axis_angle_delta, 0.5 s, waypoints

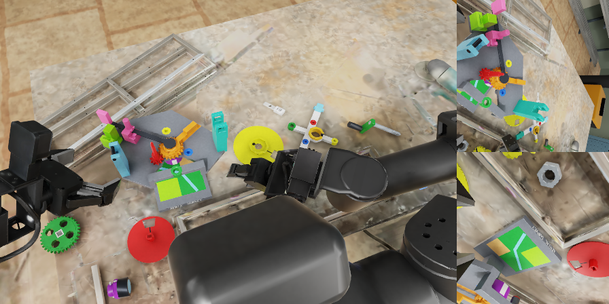R 340 -112 159, 53 35 -77, 41 69 59, 53. L 376 160 327, 50 -65 -57, -80 -61 -1, 106. Camera 12 44 877, 48 -18 -86, -35 -94 0

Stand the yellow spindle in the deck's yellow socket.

right position: -1.3 -5.1 -4.4; rotation: 0.54 0.82 -0.19 32.6; gripper: 6.0
left position: 0.0 0.0 0.0; gripper: 10.7
